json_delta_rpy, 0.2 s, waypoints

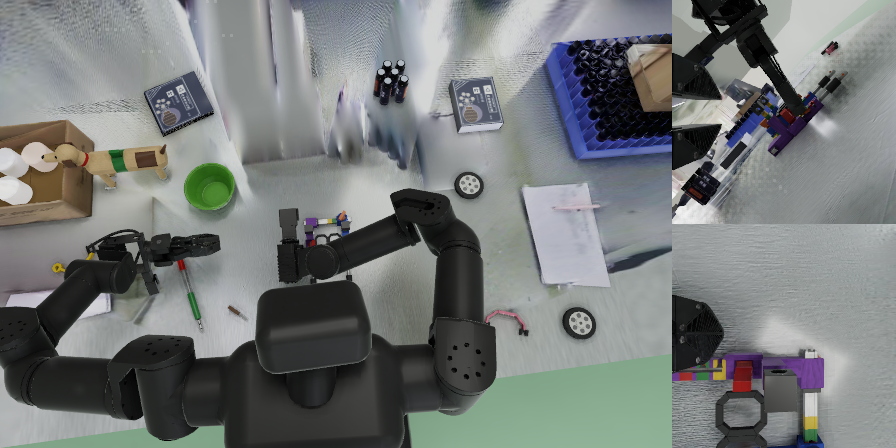R 317 56 41, 26 1 -96, 3 -100 0, 0. L 338 273 140, 16 -96 -22, 72 26 -64, 24. Camera 43 -41 1224, 30 -1 -96, -4 -100 -1

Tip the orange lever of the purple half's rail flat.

{"right": {"position": {"x": -0.8, "y": 0.1, "z": -6.8}, "rotation": {"roll": 0.1, "pitch": 0.0, "yaw": 0.1}}, "left": {"position": {"x": 0.0, "y": 0.1, "z": -0.1}, "rotation": {"roll": 0.1, "pitch": -0.1, "yaw": 0.0}}}
